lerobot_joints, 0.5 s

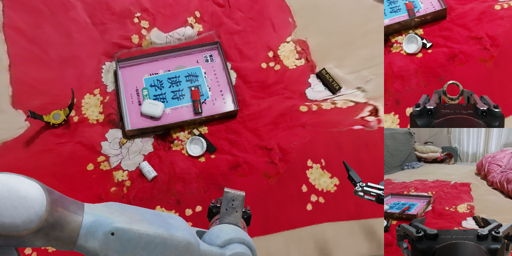R joints -97 63 71 134 39 -35 -25, 415 -327 197, 92 27 -29, 28 -96 -1, 103. L joints 139 70 -95 -126 -145 -9 -68, 374 -42 63, 46 -17 -87, -32 -95 2, 39. Camera 184 75 1030, 37 -5 -93, -13 -99 0
{"right_j1.pos": -96.5, "right_j2.pos": 62.9, "right_j3.pos": 71.2, "right_j4.pos": 134.3, "right_j5.pos": 39.4, "right_j6.pos": -34.8, "right_j7.pos": -24.6, "right_grip.pos": 100, "left_j1.pos": 139.5, "left_j2.pos": 69.6, "left_j3.pos": -95.2, "left_j4.pos": -125.8, "left_j5.pos": -145.2, "left_j6.pos": -9.0, "left_j7.pos": -68.0, "left_grip.pos": 38}

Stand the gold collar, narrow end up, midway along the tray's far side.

{"right_j1.pos": -96.5, "right_j2.pos": 62.9, "right_j3.pos": 71.2, "right_j4.pos": 134.3, "right_j5.pos": 39.4, "right_j6.pos": -34.8, "right_j7.pos": -24.6, "right_grip.pos": 100, "left_j1.pos": 137.2, "left_j2.pos": 65.0, "left_j3.pos": -95.1, "left_j4.pos": -122.0, "left_j5.pos": -145.1, "left_j6.pos": 1.0, "left_j7.pos": -62.2, "left_grip.pos": 23}
